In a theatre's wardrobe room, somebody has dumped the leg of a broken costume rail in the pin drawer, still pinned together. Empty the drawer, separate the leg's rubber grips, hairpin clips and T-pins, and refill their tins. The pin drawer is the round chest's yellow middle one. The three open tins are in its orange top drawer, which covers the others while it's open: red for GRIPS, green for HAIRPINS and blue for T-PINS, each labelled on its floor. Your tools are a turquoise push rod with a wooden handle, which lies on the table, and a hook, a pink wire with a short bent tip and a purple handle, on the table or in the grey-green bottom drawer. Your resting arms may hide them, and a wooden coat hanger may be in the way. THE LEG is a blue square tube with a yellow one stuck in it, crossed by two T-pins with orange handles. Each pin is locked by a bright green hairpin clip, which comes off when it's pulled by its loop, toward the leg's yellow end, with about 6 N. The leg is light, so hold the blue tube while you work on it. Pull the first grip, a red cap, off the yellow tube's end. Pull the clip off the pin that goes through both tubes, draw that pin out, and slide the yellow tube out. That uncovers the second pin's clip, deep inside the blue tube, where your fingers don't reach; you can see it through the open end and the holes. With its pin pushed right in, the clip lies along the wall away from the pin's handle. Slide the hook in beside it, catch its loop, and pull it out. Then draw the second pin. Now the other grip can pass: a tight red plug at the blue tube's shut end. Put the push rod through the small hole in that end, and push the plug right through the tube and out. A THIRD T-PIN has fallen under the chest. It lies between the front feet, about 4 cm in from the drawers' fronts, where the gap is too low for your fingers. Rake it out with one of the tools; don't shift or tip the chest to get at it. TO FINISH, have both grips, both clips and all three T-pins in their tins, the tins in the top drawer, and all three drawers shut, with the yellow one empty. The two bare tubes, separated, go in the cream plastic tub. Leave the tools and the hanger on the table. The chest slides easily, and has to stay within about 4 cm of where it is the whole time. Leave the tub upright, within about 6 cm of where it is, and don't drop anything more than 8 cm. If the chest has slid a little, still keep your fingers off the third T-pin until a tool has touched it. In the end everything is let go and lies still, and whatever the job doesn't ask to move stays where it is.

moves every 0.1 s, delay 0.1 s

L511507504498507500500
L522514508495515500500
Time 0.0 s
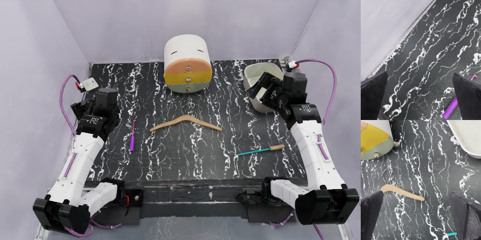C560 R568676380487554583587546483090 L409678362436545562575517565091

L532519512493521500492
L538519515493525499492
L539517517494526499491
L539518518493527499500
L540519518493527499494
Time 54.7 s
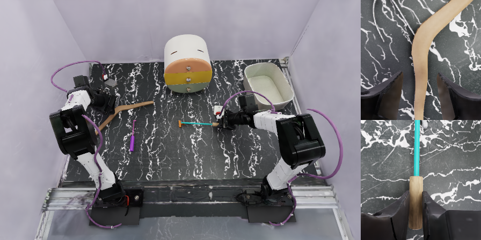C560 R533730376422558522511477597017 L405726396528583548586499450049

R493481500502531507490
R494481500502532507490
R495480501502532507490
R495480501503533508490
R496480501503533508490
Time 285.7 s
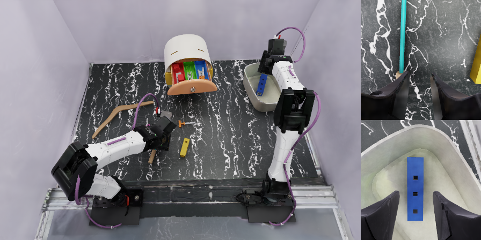C560 R600710441528570566593497464047 L471727351503585553599505486029

R474491463495498503500 L522490541518489498500
R470497464495498504500 L522490541518489498500
R469501462495498504500 L523489541518488498500
R468503454493499505500 L526490544519488498500
R473498462495499504500 L521491538517489498500
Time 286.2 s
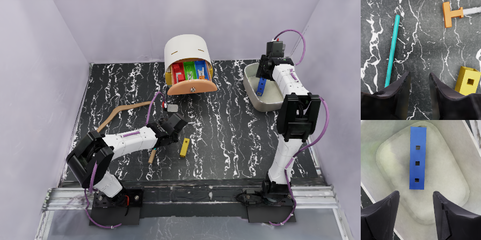C560 R594707427525575562594496466047 L480727363498575566600506496027

R472493464497499504505 L520491538517489498500
R472496462496500504505 L521489539518489498500
R470501454494500504500 L525489543520488498500
R474502461494500504500 L521490536517490498500
R475501460494500504500 L511491525513492498500
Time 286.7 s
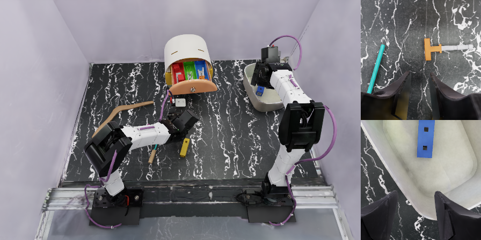C560 R585705414522578558595497469051 L489727374493565576600504505027

R476502459494500504500 L504490517510493499500
R473504452492500504500 L501490513508495499500
R475504459493500503500 L501492511507495499500
R475503459494500503500 L501494510506496500500
R476505456493500503500 L501495509505496500500
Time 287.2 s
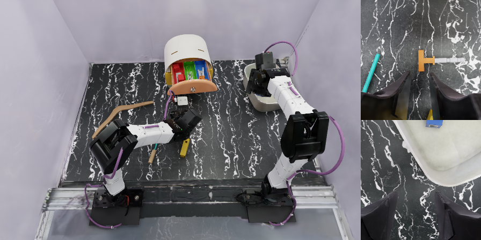C560 R577703402518582555596498471051 L490726377491560580600503509027

R474507450491500503500 L501496508504497500500
R478505458493501503500 L501498505503498500500
R478504458493501503500 L500499502
R479506455492501503500
R477508450491501502500
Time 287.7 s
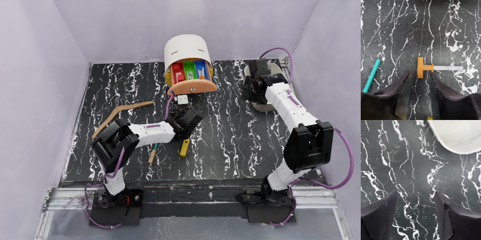C560 R569702389514585551596500473051 L491724379488556582599502513027

R480508456491501502500
R483507460492502502500
R487508465492502501500
R488510466492502501500
R489509468493501500500
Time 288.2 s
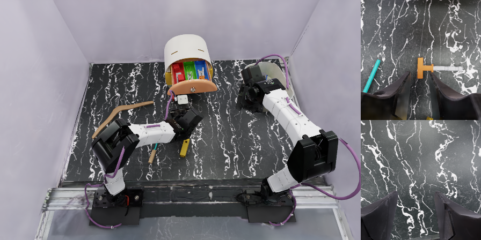C560 R562701378511588546597501475051 L491724380488556582599502513027

R492509472494502500500
R494509475494502500500
R496509477495502500500
R496509479495502500500
R495509479495501499500
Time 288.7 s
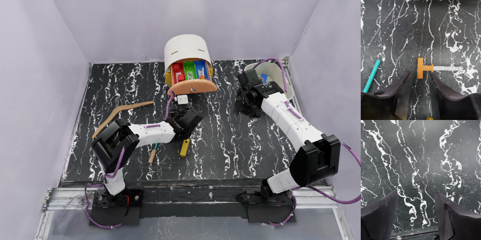C560 R559701372510589544597502475051 L491724380488556582599502513027

R495508479495501499500
R496509481495501499500
R499509484495502499500
R501509486496502499500
R501509488496502499500
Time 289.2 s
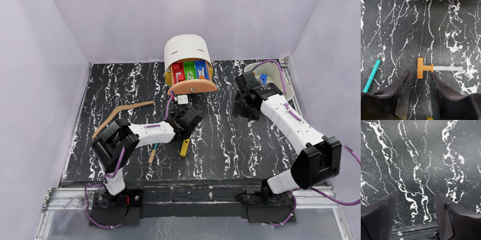C560 R557701369509590543597502475051 L491724380488556582599502513027

R501509488496501499500
R501509488496501499500
R500507490497501499500
R500504493
R500501497
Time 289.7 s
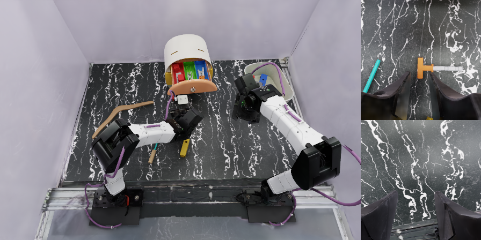C560 R557703367510591540597500474051 L491724380488556582599502513027

hold
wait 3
L499511499499501500500
L498519499499502500500
L498522499
L498522500
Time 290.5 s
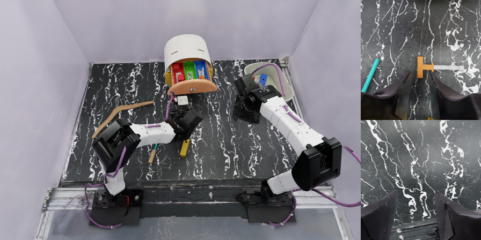C560 R557703366511591540597500474051 L490727379488557582599503512027

L500516502
L501512503
L501509503
L500508503
L500508503
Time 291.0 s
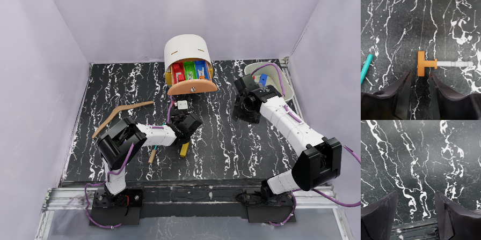C560 R557703366511591540597500474051 L490733378489557581599503512027

L499509502
L499510502
L498508502
L499505502
L499502502
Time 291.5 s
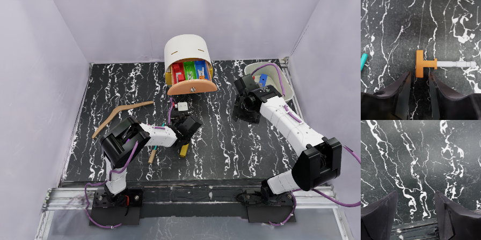C560 R557703366511591540597500474051 L490736379489557581599502512027

L498501502
L498501501
L497502501
L498501501
hold
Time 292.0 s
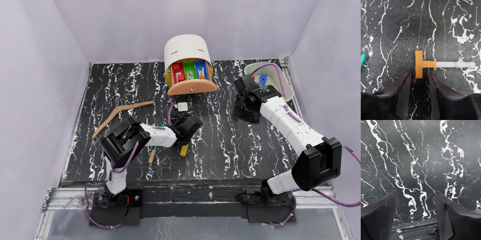C560 R557703366511591540597500474051 L491737379490557582599502511027

hold
hold
hold
hold
hold
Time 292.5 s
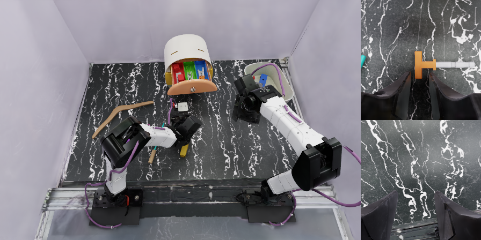C560 R557703366511591540597500474051 L491737379490556582599502510027

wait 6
L499501499500501500473
L499501499500501500473
L499501499500500501484
L498501499499500501492
L498501499499500501492
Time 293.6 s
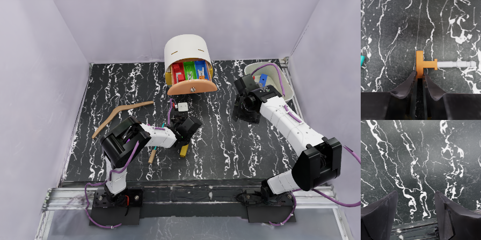C560 R557703366511591540597500474051 L491737379491556583600501510009

L498501499499500501492
L499489499
L499478499
L499467499
L501458501
L505460505503500497492
L508465508505499495492
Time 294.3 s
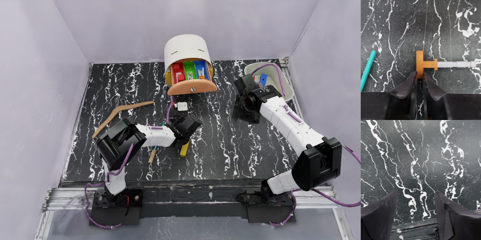C560 R557703366511591540597500474051 L489734376489560580599507509009

L508473509505499495492
L509478509505499495492
L510477510506499495492
L512476511506499494492
L510478511506499494492
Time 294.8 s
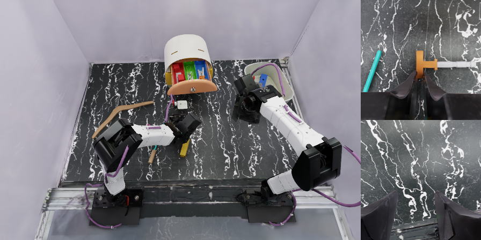C560 R557703366511591540597500474051 L488731376489560579599507509009

L507483508505499495492
L503490504503499497492
L501496503
L501499503
L500499502
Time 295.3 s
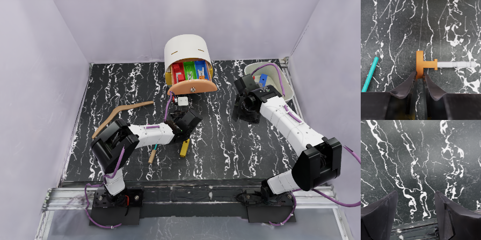C560 R557703366511591540597500474051 L491726378491558581600503509009

hold
hold
hold
hold
L497493496504501493492
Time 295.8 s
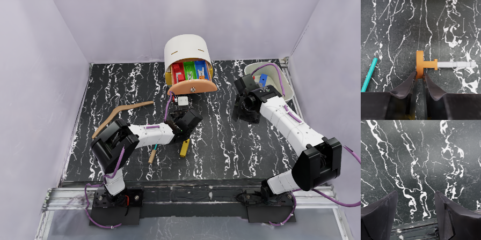C560 R557703366511591540597500474051 L491726378492557582600502509009

L495486491507502486492
L491478487510504480492
L492473486512506476492
L494468489513508474492
L495468490514510475492
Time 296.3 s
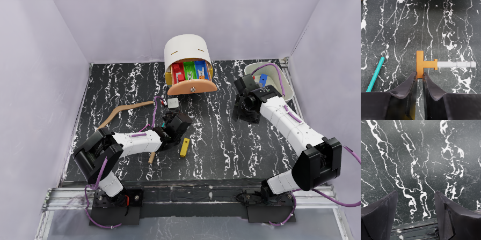C560 R557703366511591540597500474051 L487718375501548588598484508009

L493465493515513478492
L493462496516515481492
L497470498513514486492
L499469500513515490492
L499470501512517494492
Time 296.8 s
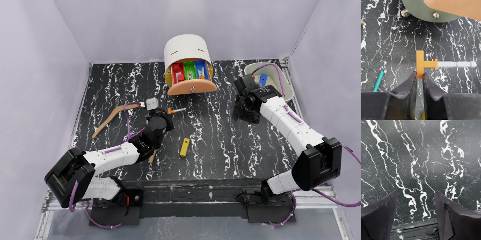C560 R557703366511591540597500474051 L479703375516526595591458496009

L496471500512518496492
L496468503513519499492
L500467504514521501492
L503470505513523504492
L508469509513525507492
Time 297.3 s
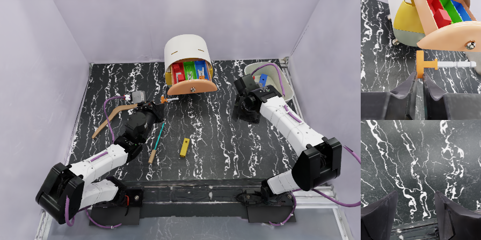C560 R557703366511591540597500474051 L472688379526509596587454481009

L513463513514527509492
L518462511513526508492
L524468514512528511492
L528476516510529515492
L526487513506525514492
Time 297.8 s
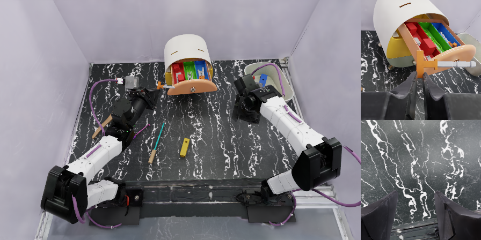C560 R557703366511591540597500474051 L470673387543497590584465459010

L529491514505526516491
L532495514504527518491
R486505497 L535499518503527519491
R472510493 L534504518501526519491
R462514491 L533511512499524518491
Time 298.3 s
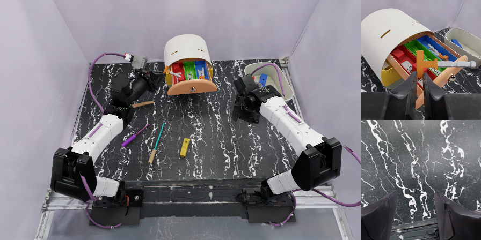C560 R556703366510591540597500475051 L477662398562497578577483438010

R458516490 L533514511498523518491
R459515492501505500500 L534515511497523517491
R461514493502506500500 L535517511497522517491
R460513493502506501500 L539521510496523517491
R459511494503506501500 L541524508495523518491
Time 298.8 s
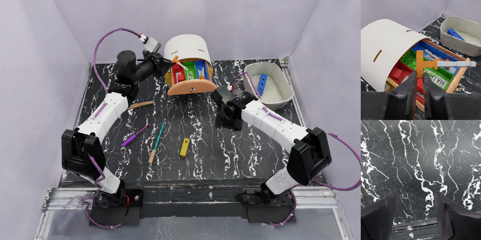C560 R539710360510592538598498479051 L485658407574507566567498426010

R459508496503506502500 L543525506494523517491
R456506497504506502500 L545527504493523517491
R455505499505506503500 L545529504492523517491
R455504498505506503500 L544530503491523517491
R455505497504505502500 L541537502491522516491
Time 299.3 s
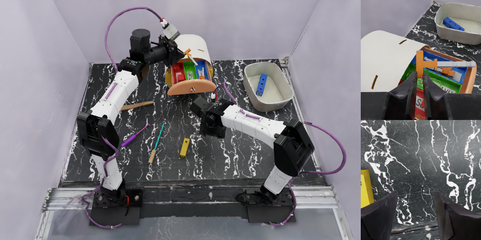C560 R524717356511592537598497479051 L498656417582520554553510416010

R455505497504505502500 L538544500490520514491
R456506496504505502500 L534548498489519513491
R458507494503505502500 L528550497489515509491
R459506494503505501500 L522550495490513506491
R461505495503505501500 L517550491490511504491
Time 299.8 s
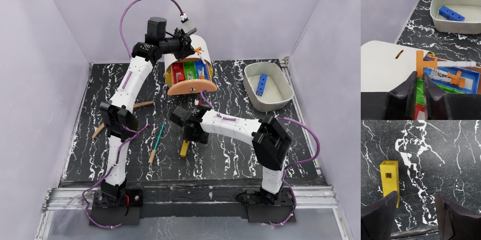C560 R507722353510592538598498478051 L507663425584533543541514410010

R472502496502504500500 L515538491493510502491
R486498498502504500500 L516540492493510501491
R498494500502504499500 L517543493494510500491
R501492501502504499500 L517543493494510499491
R501492502502503499500 L516535492496509499491
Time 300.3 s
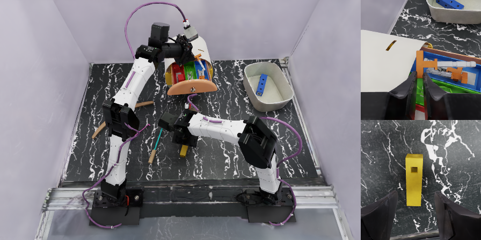C560 R498725352509592539597500477051 L507672425583538540539511409010

R501492501502503499500 L516524491498509498491
R500492501 L515516490499509497491
R500494501 L515514489500509497491
R501497500 L514514488499509497491
L514511487500509497491
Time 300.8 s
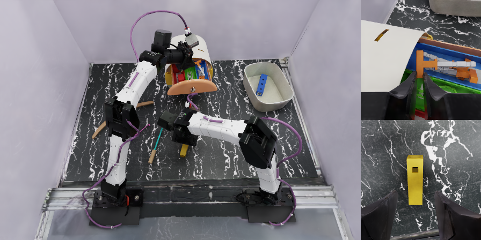C560 R498723352510591541597501474051 L508681426583541539539509408010

R501501499 L513507486500509497491
L513504486500509496491
L513500485501509496491
L512500484500509497491
L512500483499509497491
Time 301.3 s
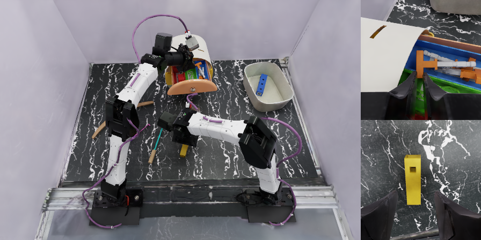C560 R498723352512591540596499474051 L508684427583540540539510408010

L512500483498509498491
L512500483498509498491
L511500484498509498491
L510501485498508498491
L509501487498506498491
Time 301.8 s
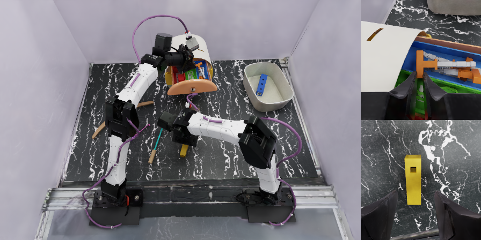C560 R498723352512591540596499474051 L510684426585538537536510407010

L505501491498503499491
L500499498
L496498502
L495498504
L496498503
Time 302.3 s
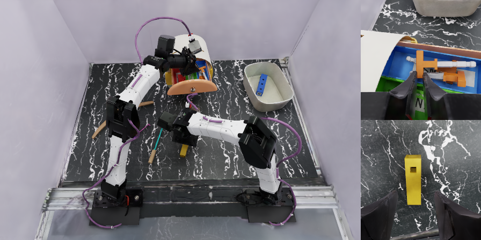C560 R498723352512591540596499474051 L513685422587538531530508405010

L497497502
L498498502
L498498502
L498498502
L498498502
L498498502
L499498502
L499499502
L499500502
L499500502
L499499502
hold
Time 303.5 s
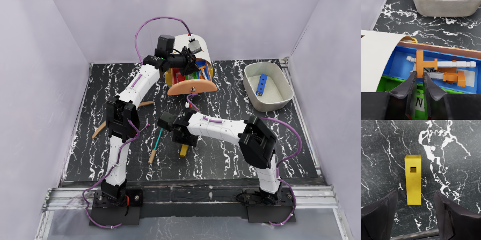C560 R498723352512591540596499474051 L513684422587538531531508405010

hold
hold
R498512500 L500499501500500500514
R495523500 L500499501500500500512
R495530499 L500499501500500500511
R498534498
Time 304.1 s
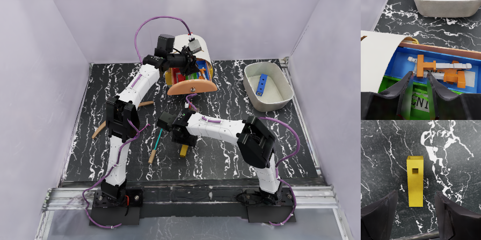C560 R497726352511591541596500474051 L512683422587538532531509405021

R501533497 L500493500
R502530498 L500482500
R502521499 L498473497
R502514498 L497478494
R503508498 L496497491493500503500
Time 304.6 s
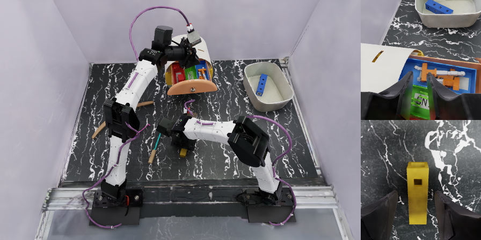C560 R496735352512591540597499474051 L512670422588533534531514406021

R504506497 L496507490491500504500
R505506497 L496509491492500503500
R506506496 L498515495493500503500
R505505496 L499514496494500503500
R504503497 L499508496495500502500
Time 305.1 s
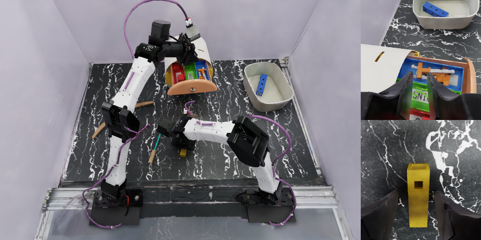C560 R496736352512591540597499474051 L511664418587536533531511406021

L499504496497500501500
L499502497
R499498501 L499503497497500501500
R499498501 L498501496497500501500
R499498501 L498497495
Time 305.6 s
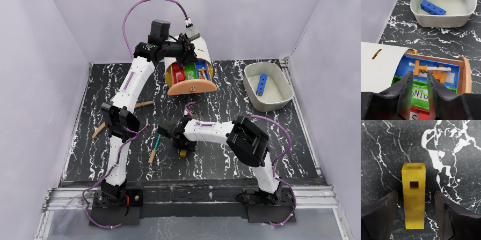C560 R497737351512591540597498474051 L510663417587537533531509406021

R500498501 L499501497
R499498501 L500505499
R499498501 L500506500
R499498501 L500505501
R499498501 L501507501
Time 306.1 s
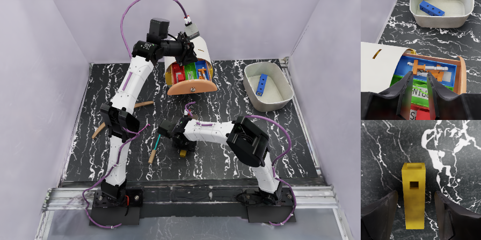C560 R497737351512591540596498474051 L510661416587537533531509406021

L501508501
R499498501 L501507501
R499498501 L501507501
R499498501 L501507501
R499498501 L501507501
R499498501 L501507501
R499498501 L501507501
R499498501 L501505501
R499498501 L501503501
R499498501 L501502501
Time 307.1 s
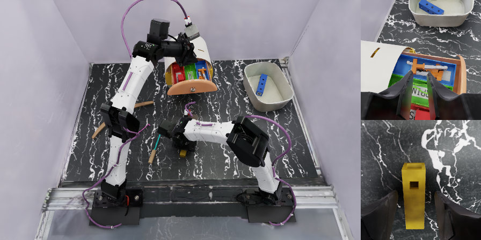C560 R497737351512591540596498474051 L509663416587538532531508405021

R499498501 L501501501
L501502501
L501501501
hold
L500501501
L500501501
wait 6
R500500500500500500460
R500500500500500500460
R500500500500500500460
R500500500500500500477
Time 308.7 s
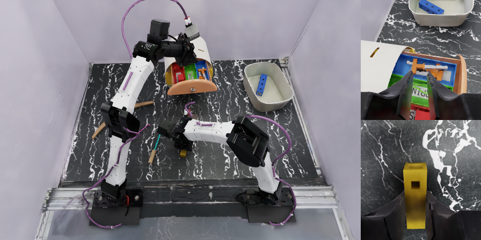C560 R497737352512591540596499474024 L510663416587538532531508405021

R500500500500500500477
R500500500500500500477
R500489500
R500477500
R500467500
R503461499
R506472497
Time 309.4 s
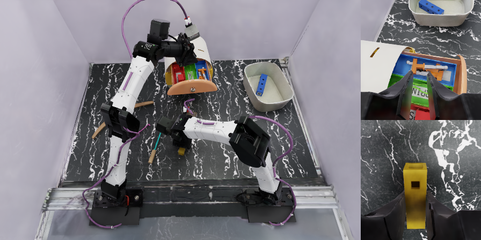C560 R495731353510591541596502474024 L510663416587538532531508405021

R508486496498500497490
R510499495497500496490
R509504495497500496490
R507504496498500497490
R505504497
